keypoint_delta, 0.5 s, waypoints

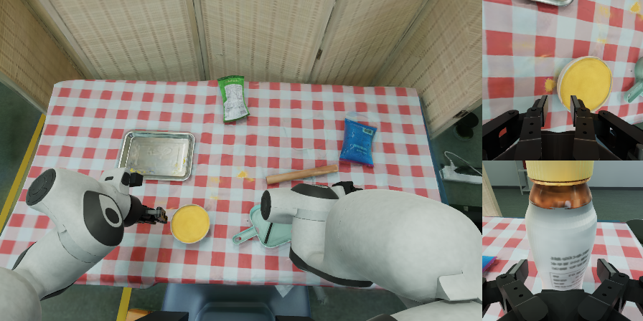R 355 774 167, 90 43 7, 7 0 -100, 85. L -225 761 134, 34 94 0, 94 -34 1, 29. Camera 878, 0 93 37, 100 -1 0

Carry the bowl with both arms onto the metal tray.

R388452478465532517497521534 L500500500500500500500500500
